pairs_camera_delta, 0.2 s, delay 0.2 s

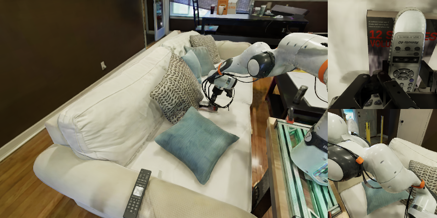R 366 -43 1341, -24 72 65, -35 56 -75, 46. Camera 844, -1 -80 -60

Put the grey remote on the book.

position x=+4 y=+7 z=+8 rotation rx=+0.1 ry=+1.8 rz=-0.6 grip=-40
